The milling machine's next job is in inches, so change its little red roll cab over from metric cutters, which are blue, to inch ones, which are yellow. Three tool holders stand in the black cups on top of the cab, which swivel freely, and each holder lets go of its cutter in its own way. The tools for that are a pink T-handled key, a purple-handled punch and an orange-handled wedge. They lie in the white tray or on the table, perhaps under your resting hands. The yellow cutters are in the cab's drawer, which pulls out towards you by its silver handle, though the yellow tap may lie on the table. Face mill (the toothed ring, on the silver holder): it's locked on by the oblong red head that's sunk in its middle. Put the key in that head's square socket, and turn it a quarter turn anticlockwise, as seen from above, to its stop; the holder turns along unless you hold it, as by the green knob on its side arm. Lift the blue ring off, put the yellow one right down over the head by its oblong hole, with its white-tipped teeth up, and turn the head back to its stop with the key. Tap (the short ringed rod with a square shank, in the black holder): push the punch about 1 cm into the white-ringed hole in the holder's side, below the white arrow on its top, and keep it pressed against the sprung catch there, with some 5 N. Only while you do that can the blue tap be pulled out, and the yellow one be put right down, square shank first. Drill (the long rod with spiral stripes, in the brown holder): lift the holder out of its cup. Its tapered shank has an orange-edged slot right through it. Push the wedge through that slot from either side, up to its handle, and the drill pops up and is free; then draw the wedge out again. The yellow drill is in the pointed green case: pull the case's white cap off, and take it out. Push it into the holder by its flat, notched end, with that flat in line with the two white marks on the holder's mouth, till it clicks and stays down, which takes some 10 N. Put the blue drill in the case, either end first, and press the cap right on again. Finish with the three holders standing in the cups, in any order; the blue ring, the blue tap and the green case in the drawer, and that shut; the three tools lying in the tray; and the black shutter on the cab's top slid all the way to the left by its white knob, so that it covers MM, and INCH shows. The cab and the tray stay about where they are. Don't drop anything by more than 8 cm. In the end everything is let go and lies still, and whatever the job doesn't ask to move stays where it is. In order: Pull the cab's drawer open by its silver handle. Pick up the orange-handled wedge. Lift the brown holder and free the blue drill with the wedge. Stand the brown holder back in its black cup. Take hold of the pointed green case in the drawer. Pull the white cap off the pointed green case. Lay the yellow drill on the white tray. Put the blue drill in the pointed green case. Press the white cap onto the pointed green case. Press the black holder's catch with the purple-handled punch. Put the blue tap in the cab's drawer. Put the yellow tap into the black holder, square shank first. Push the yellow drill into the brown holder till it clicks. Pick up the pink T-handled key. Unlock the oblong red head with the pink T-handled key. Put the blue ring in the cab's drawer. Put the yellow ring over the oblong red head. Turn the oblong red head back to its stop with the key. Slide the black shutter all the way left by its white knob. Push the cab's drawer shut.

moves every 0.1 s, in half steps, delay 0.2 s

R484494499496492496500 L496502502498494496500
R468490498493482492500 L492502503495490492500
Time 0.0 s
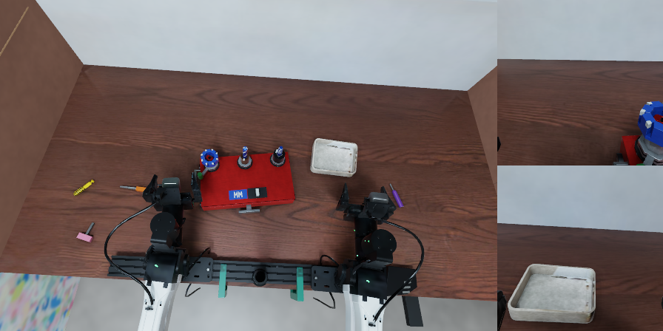C568 R587691312517509598598490484098 L450694322492513599600502508098

R450482497491472487500 L482514505489478489500
R438470496491462485500 L470516506487466487500
R428474495487458483500 L458514505487456487500
R423480493485454483500 L446506504491448485500
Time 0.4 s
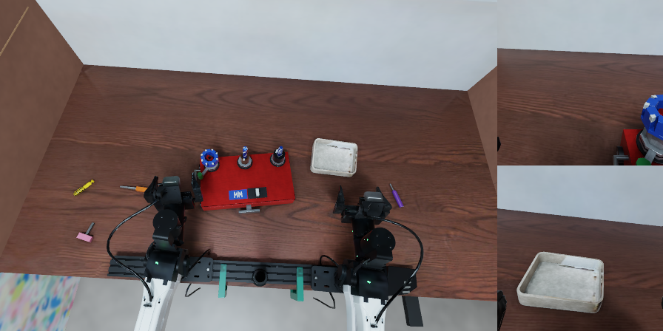C568 R583693312508517598599485494098 L449699323487521597599499514098

R419484491487452481460 L440494504497444484460
R423488491487454481460 L440488506499444484460
R421492491487454481460 L440490506499444484460
R425494491487456483461 L440492506499444482476
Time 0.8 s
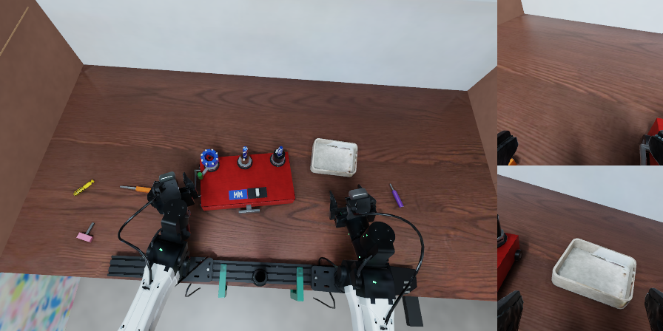C568 R571694311488530595595477519059 L442705323465533588593497538059

R429494493487456483474 L442494506499444482488
R429496493487456483492 L444494506501444484500
R427496493487456483500 L448496505501446484500
R427496491487456485500 L448498507501446484500
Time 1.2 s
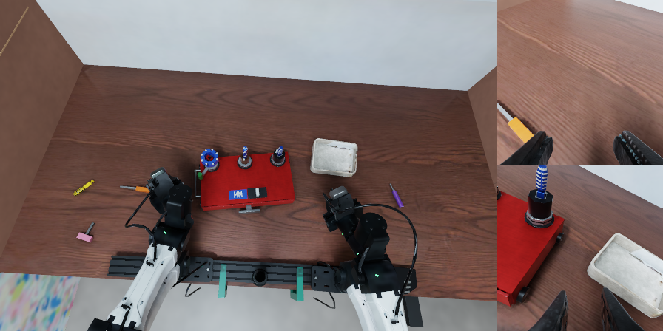C568 R560697310471543586586472543021 L435709323448543574580495560035

R429496493487458485500 L453498511503448482500
R429496493487458485500 L457500515503450482500
R429498493487458485500 L461504517503452480500
R429498493487458487500 L461506519503452480500
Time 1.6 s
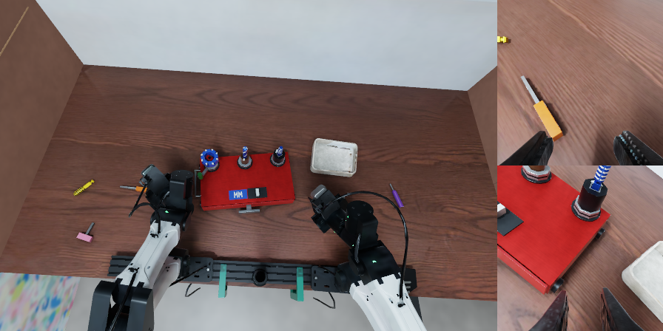C568 R550701308458556572571471564021 L428714322436554554562496578035

R429496495487458489500 L461506519505452482500
R428496495487458489500 L459510519503452482500
R426496495487456489500 L461512519503452484500
R423498493487456491500 L461514519501452484500
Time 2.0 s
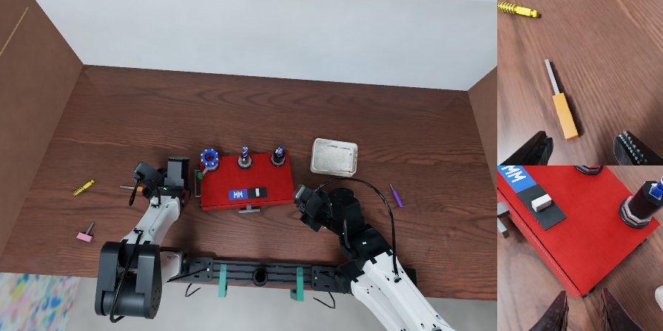C568 R540705307451568554553474581021 L422718322430563533541497591035

R423498493487456491500 L463516516501454486500
R423498493485456491500 L463518514501454488500
R422496495488456493500 L473528510501466492500
R422498495488456493500 L481538509504476496500
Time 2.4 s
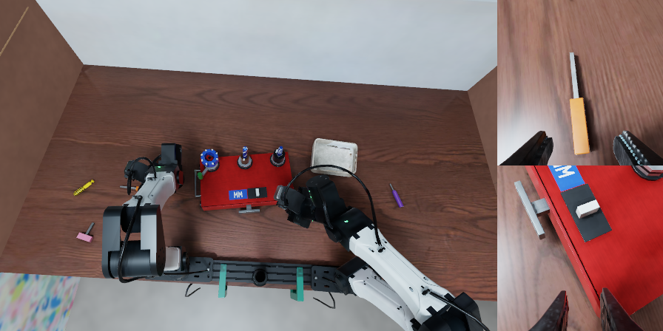C568 R529709306449579534532481593021 L417723323430570511518502598035

R421502491486456493500 L490530505504486498500
R421502491486456493500 L493518509508492499500
R444496496492468501500 L495506508508496501500
R450498497494472500500 L494504502
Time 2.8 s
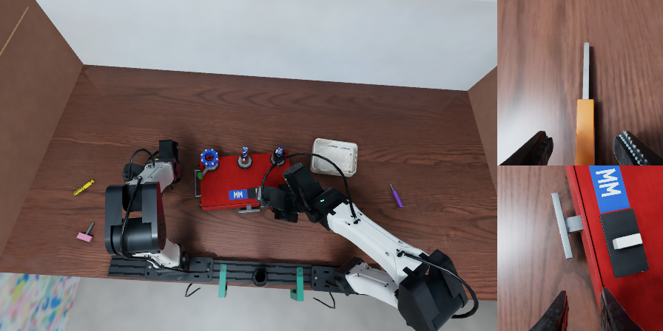C568 R519713304451586514510490599021 L415728323431572506509501600035

R454500495492474499500 L494506496
R452502495492474499500 L494506494
R464508496494482500500 L494506494
R472508498496488502500 L494506494
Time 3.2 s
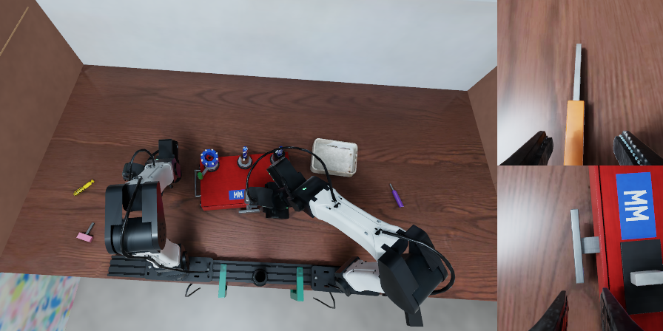C568 R513715304454589503497495600021 L415728324431572507509498600035

R478508497496492504500 L496504496
R480504499496492504500 L496502496
R478504501496494506500 L498500498
R478502501498494506500 L498500498
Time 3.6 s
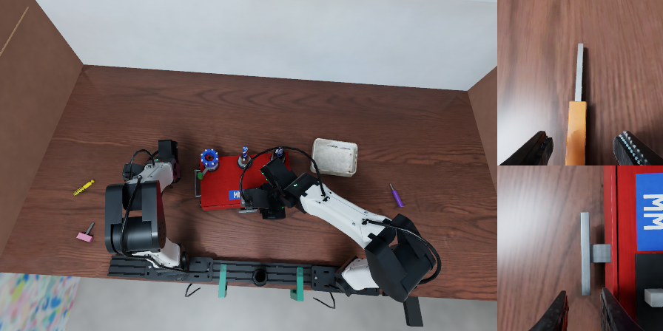C568 R512718303456590499493498600021 L415728323431572506508499600035

R480500501501496508500
R484500499501496508500
R488500495498496506500
R491502493496496504500
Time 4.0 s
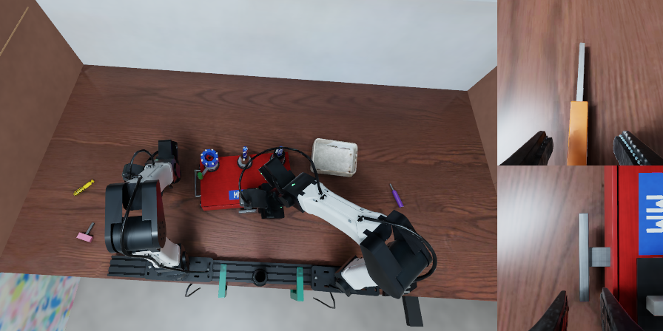C568 R511719304456590500493497600021 L415729323431572506508499600035

R491502491496496504500
R491502491496496504500
R491502491496496504500
R491502491496496504500
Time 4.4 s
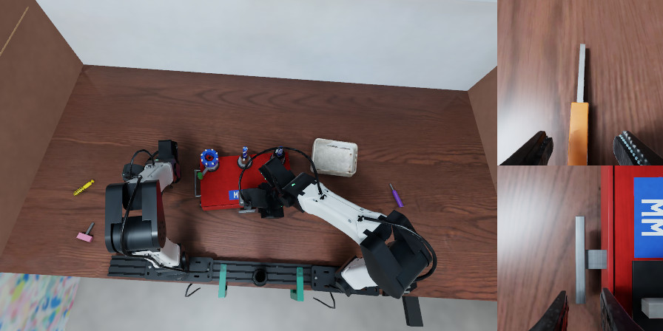C568 R511719304455590500492496600021 L415728323431572506508499600035

R491504493
R495504492
R498504494
hold
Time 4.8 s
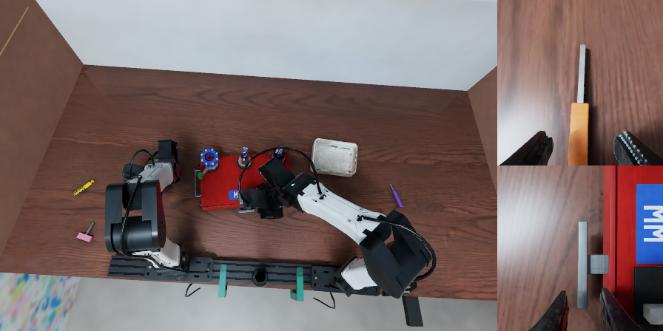C568 R510720304454589498491497600021 L415728323430572506508499600035

hold
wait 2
R504510502500502500500 L500486498499502510500
R508520503498504498500 L500474496499506520500
R510532503 L501490492498508528500
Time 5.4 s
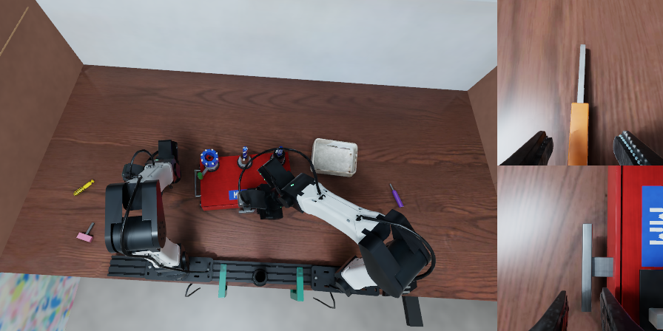C568 R510720303453588498491497600021 L414728323430571506507500600035

R510540505 L503506492498510532500
R506538504 L502528494498508524500
R506534504500502500500 L499544492495504516500
R502520506 L500540496497502510500
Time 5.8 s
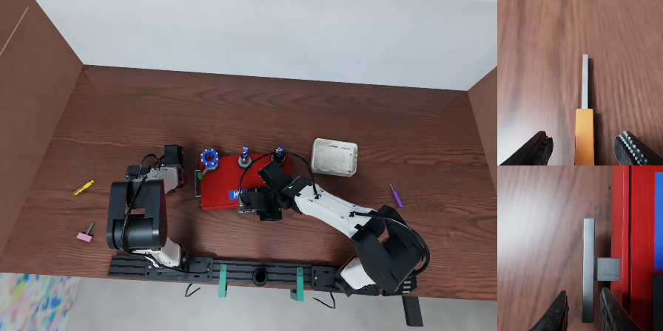C568 R510726303454589497491498600021 L414730322421561508511500599035

R502512506502504500500 L504532502498504506500
R503504508 L505516508502504504500
R503500508 L507508510
R503500508 L507502510
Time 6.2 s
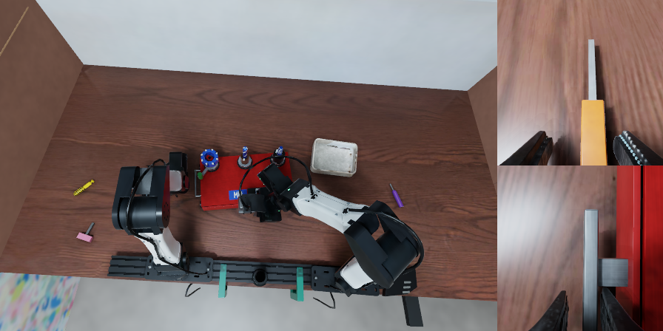C568 R510729303453588498491497600021 L413737321419558508510500599035

R503500508 L507502508
R505500508 L509502507
R503498508 L509502507
R502498506500502500480 L509502507
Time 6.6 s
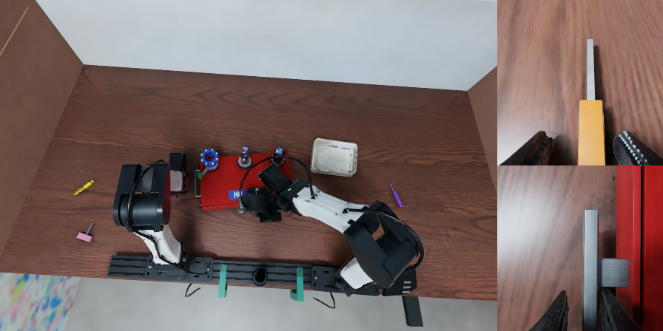C568 R510729303453588498491497600021 L413737321418557508510500599035

R502498506500502500480 L509502507
R502498504500502500493 L509502507
R502498504500500500493 L506502506
R502500504500500500493 L504502506
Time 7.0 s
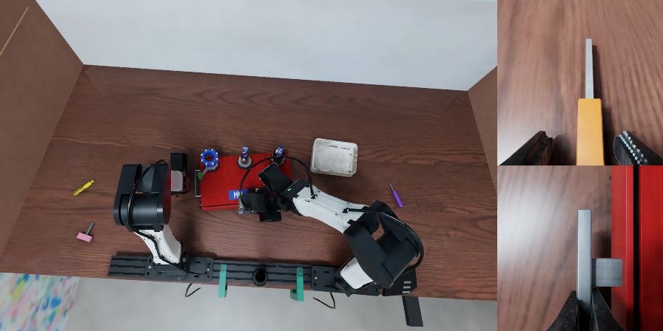C568 R510729303453588499492497600008 L413737322418556509511500599035

R502496504502502500493 L502502504500500496465
R502492506504504500493 L502502504500500496465
R504490494504504498493 L503494510504500498487
R505488482506506498493 L501488518508500497487
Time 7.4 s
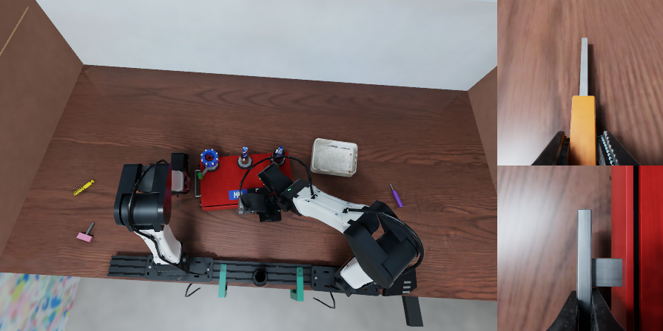C568 R510729303453588499492497600008 L414737322418557509511500599014

R505488458506504498493 L502472524510500497487
R510490439506504498493 L502456530514500497490
R510490431506504498493 L500434528516500499490
R509490427506504500493 L498416524516500501490
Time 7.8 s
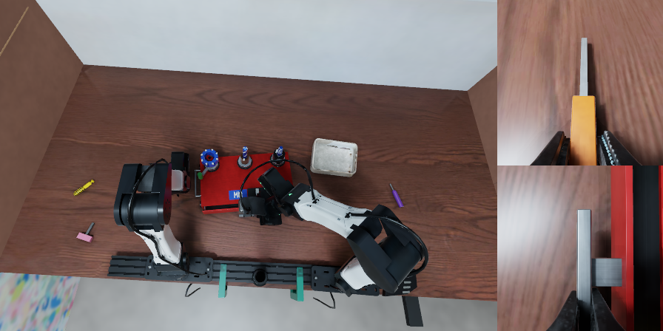C568 R511729298453588499492497600008 L414736323419558509512500599014

R509490429506504500493 L497420512510500503490
R508490437506504500493 L496434504506500504490
R505490456506504500493 L496450500
R504490464504504502493 L496464502504500504490
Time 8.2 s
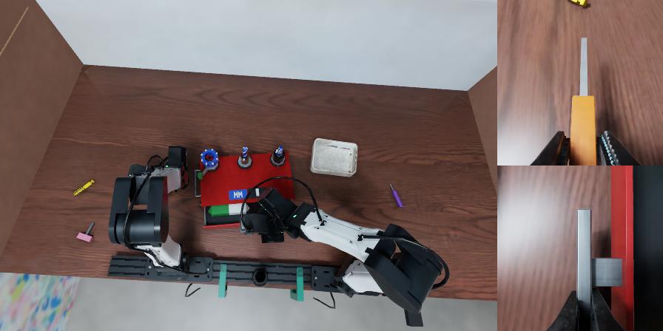C568 R512729285453588499492497600008 L414727323420559510512499599014

R502490470 L496472504504500504490
R502492472502502502493 L496478506502500504490
R501492478 L496478506
R501492478 L496478506
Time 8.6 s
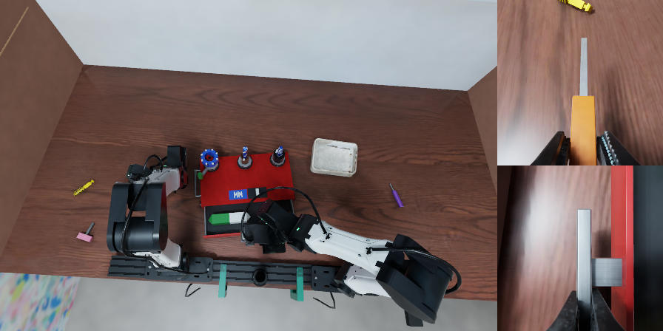C568 R512729280454589499492497600008 L414726322420559509512500599014

R501492478 L496480506502500504490
R501496480500502502493 L496480506
R503500482 L495478508
R503502484500500500493 L495478510506500504490
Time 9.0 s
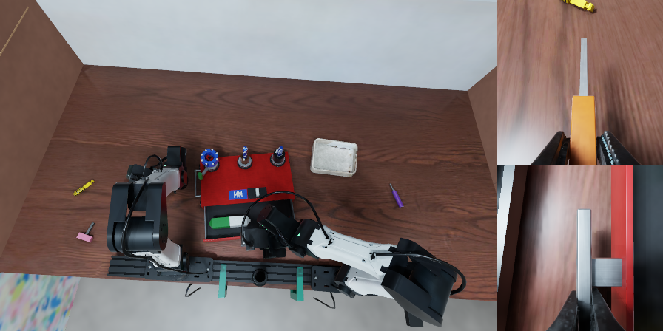C568 R512729277454589499492497600008 L414726321420559509512502599014

R503502486 L497478510506500504490
R503500488 L497480508504498504490
R503502488 L496484506
R503502488 L496490504
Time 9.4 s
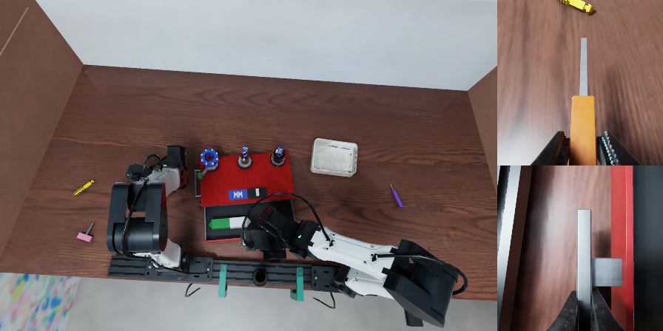C568 R512729277453588499492497600008 L414725322420559509512501599014

R503502492 L496494500
R502500494 L498496498
R502500496500500500514 L498498498
R502500496500500500513
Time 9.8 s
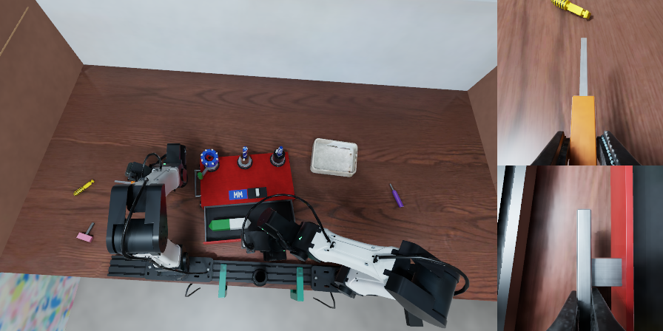C568 R512729276453588499492497600008 L414724323419558509512500599014

R502500496498500500510
R496494504
R494494504
R494494504
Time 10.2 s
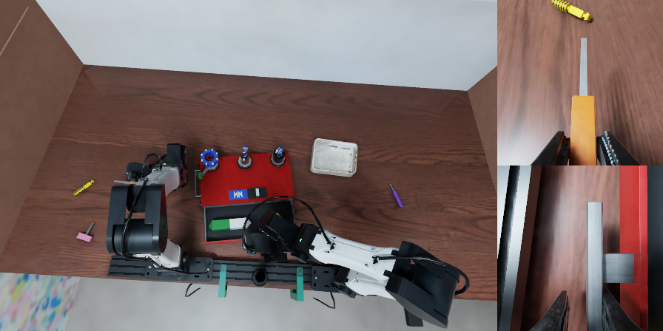C568 R513730275454589499492498600020 L414723323419557509512500599014

R496494504
R496494504
R496494504
R496496502
R494496502
R494496502
R494496502
R494496502
R496496502
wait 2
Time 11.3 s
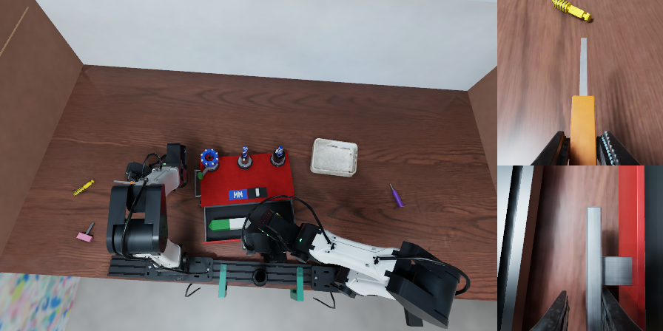C568 R513729275453588498492498600020 L414723323419557509511500599014

R490472507502500504500
R481444513505500508500
R486418527509506509500
R496412536509512509500
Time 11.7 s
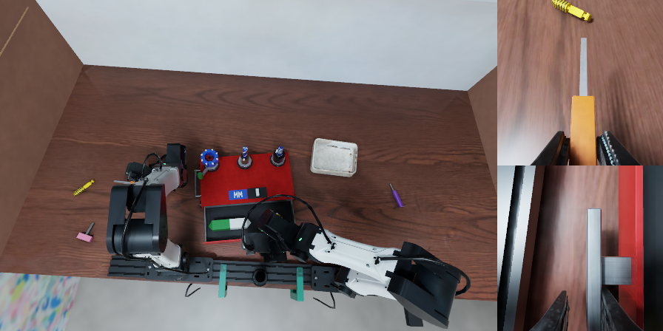C568 R512726275454589498492498600020 L414723323419557509511500599014

R518438555511522509500
R529466570511530509500
R539490574510536505500
R539504572510538503500
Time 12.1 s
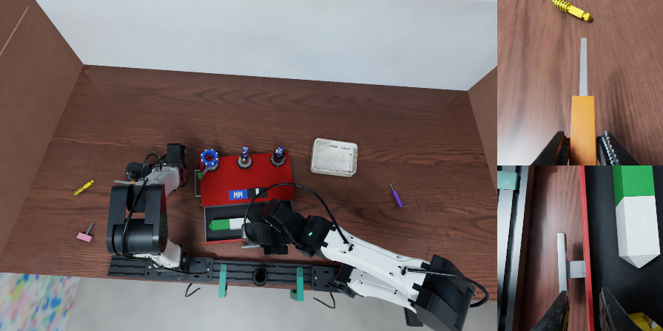C568 R513714283448585507503493600020 L414723323419557509511500599014

R530512566512538503528
R528522560510542501528
R519528549508542501513
R513530543506546502500
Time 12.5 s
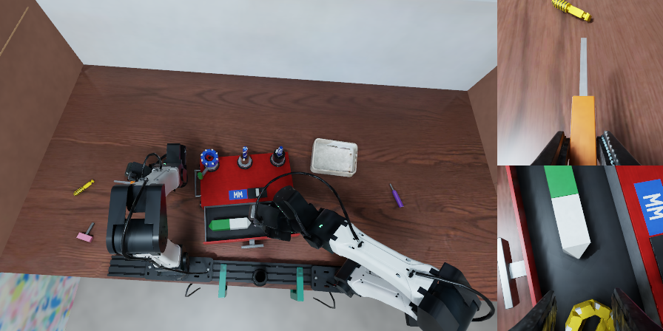C568 R515711295445580523520486597047 L414723323419557509511500599014

R511532541506548504500
R511536543506552504500
R511536539506554504500
R511534541508556503500
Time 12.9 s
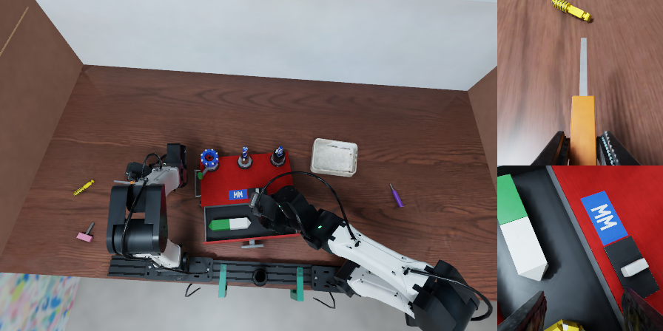C568 R513711303444573540540481590048 L414723323419557509511500599014

R509526546510558505500
R507520550511558507500
R505514550513558509500
R501508552515560513500
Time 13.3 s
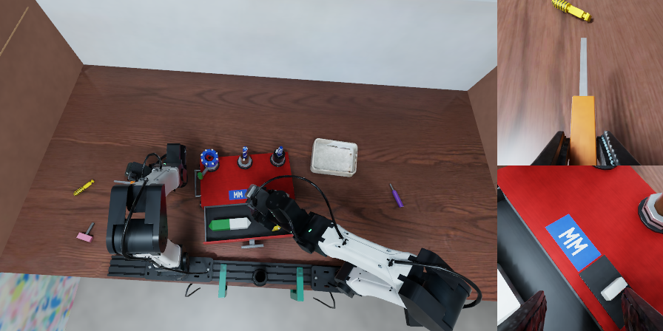C568 R509711310450565556560479577048 L414723323419557509511500599014

R499504552517560515500
R500500554517560515500
R499496552517560517500
R499496550519560517500
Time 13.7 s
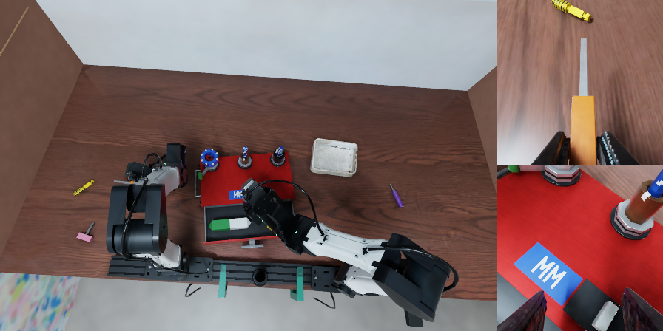C568 R506712317460558572577479560048 L414723323419557509511500599014

R501496546519560517500
R503498544521562517500
R503496542521562519500
R503496542523560519500
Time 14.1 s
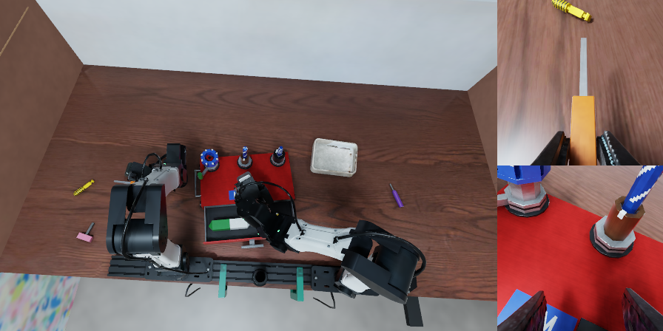C568 R502713323475549583591482538048 L414723323419557509511500599014

R503492540523560521500
R502492538525560520500
R508492536525560520500
R514496533525560518500
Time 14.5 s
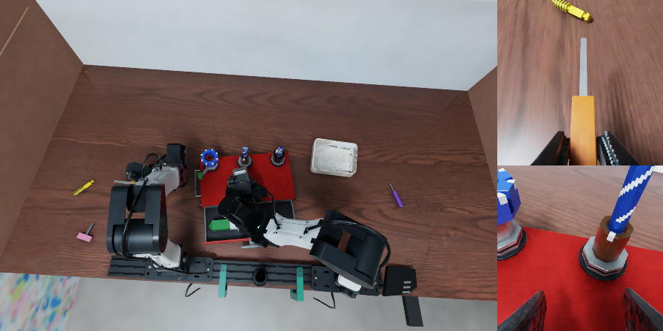C568 R498712330493540591598488513048 L414723323419557509511500599014

R526500528521550515500
R532502522519538513500
R537502518516530507500
R535508514512524501500
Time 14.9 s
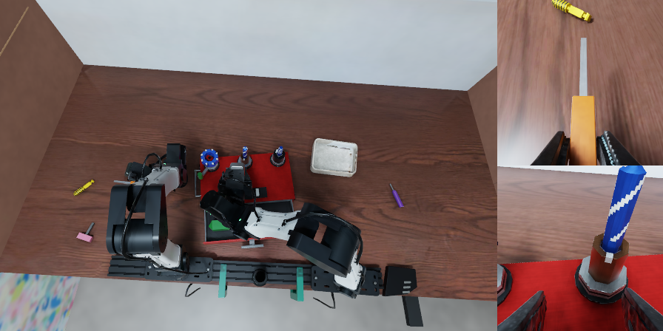C568 R497713335510534594599495491048 L414723323419557509511500599014

R535508516510522499500
R531508512508518499500
R521502511508514501500
R513498509510510501500
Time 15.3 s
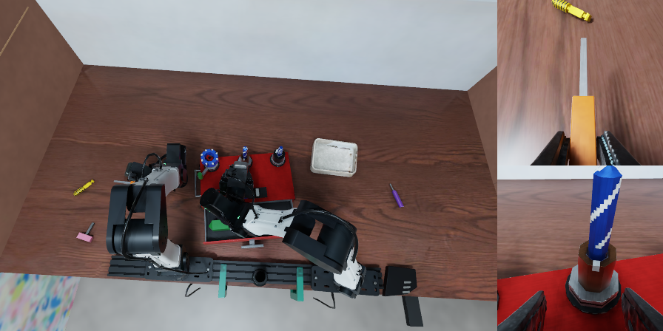C568 R499713337515532594599498485048 L414723323419557509511500599014

R512498507508508501500
R514504505506508498500
R518508503506508494500
R516506501506508494500
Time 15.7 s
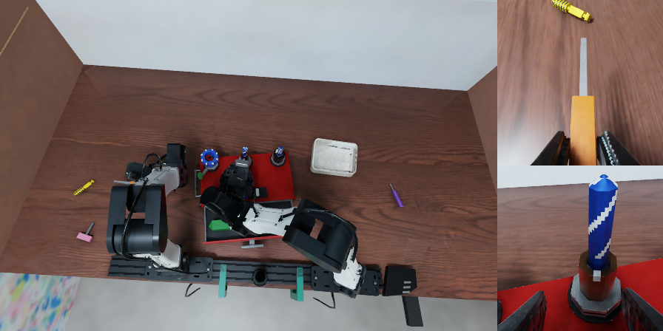C568 R499712338515531594599502484048 L414723323419557509511500599014

R518510499503508492500
R518510499503508492500
R516510499504508494500
R514506499502506494500
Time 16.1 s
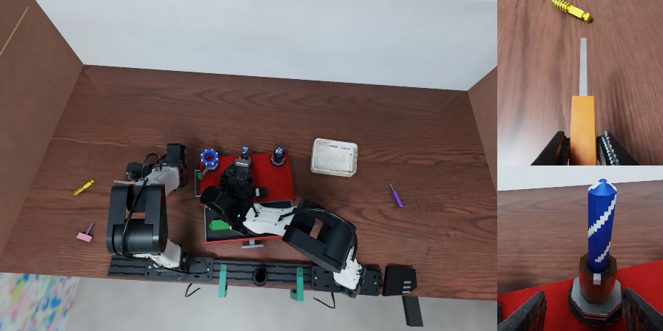C568 R499712338516530594599502483048 L414723323419557509511500599014

R510504499
R506502500
R504502500
R502504500
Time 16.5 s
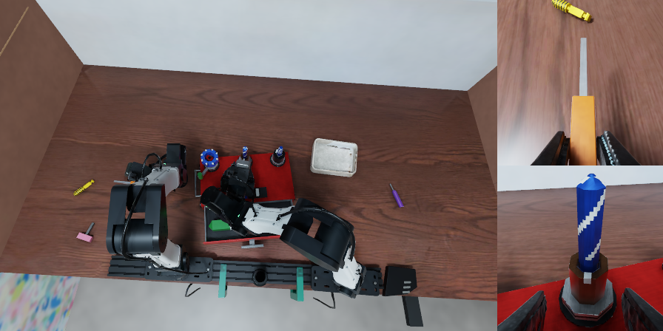C568 R501712339519528594598500481048 L414723323419557509511500599014

hold
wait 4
R507500508502508502500
R515498515506516504500
R512500529506518506500
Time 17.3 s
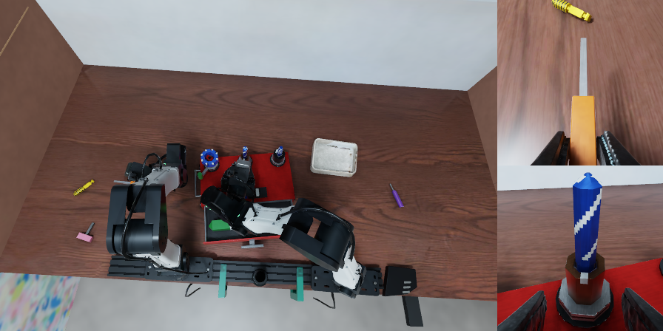C568 R502713338520529594598497480048 L414723323419557509511500599014

R504496538507516508500
R498498538505508508500
R494502534500502506500
R490498525
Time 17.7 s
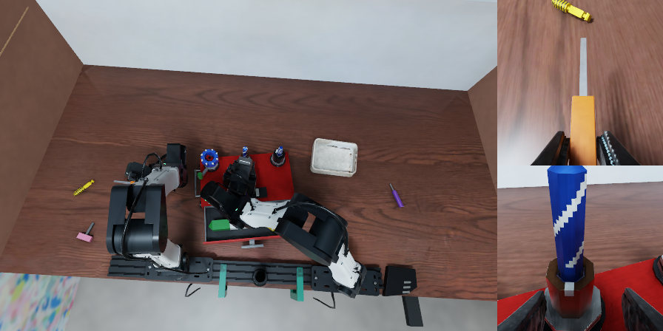C568 R504716343528528592596497472048 L414723323419557509511500599014

R485494519500496504500
R483492513502494504500
R483492509500494504500
R486496505
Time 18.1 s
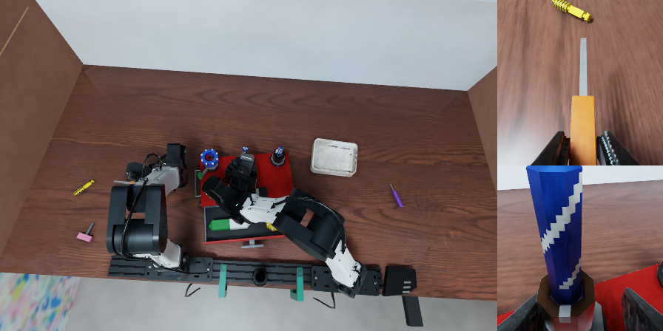C568 R505716346529527592596499471048 L414723323419557509511500599014

R486498505
R486496505
R488496505
R488496505500496502460
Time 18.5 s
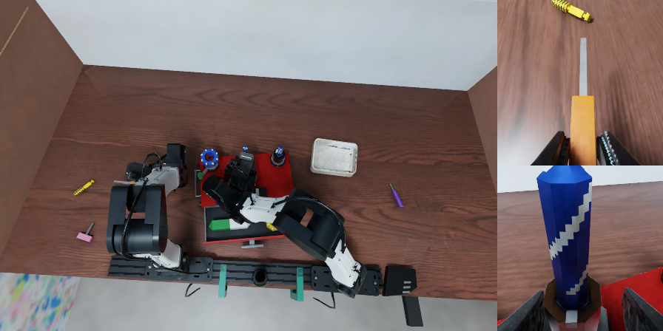C568 R504716346528528592596498471048 L414723323419557509511500599014

R492496503500498502460
R498498500500500500473
R502496500502502500473
R502496500502502500473
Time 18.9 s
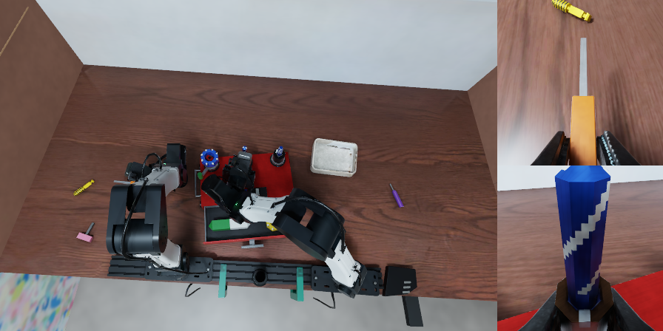C568 R503716347526529592596499474028 L414723323419557509511500599014

R502490500
R502482500502502502490
R502464500504502504490
R502444500504502506490
R502420500507502508490
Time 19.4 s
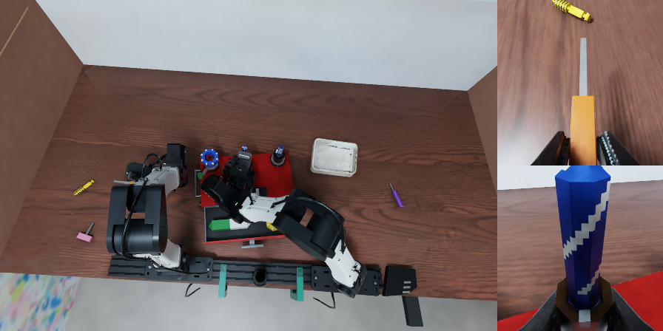C568 R503716347526529592596498474028 L414723323419557509511500599014

R504394500509502509490
R510384497511500509490
R512388499511498509490
R511408509509488509490
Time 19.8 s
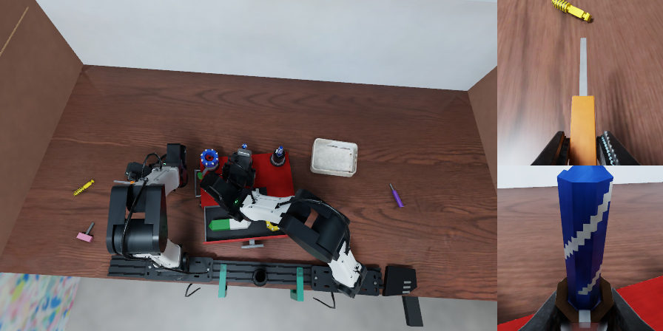C568 R503710347525530592597497475028 L414723323419557509511500599014

R507432516505476510490
R497446522503462508490
R484450525503452508490
R472446526503446508490
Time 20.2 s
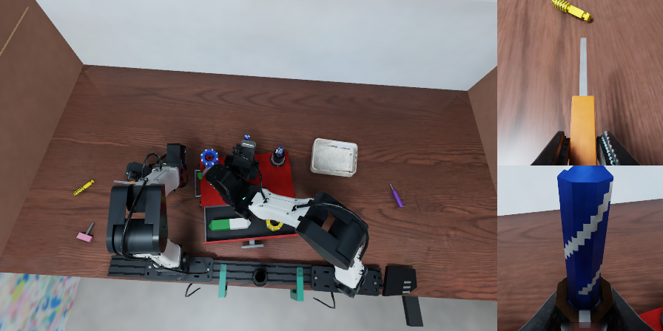C568 R504700350516528595598505482028 L414723323419557509511500599014

R462442525505440510490
R456432525507438514490
R450422525509436517490
R445430524509436517490
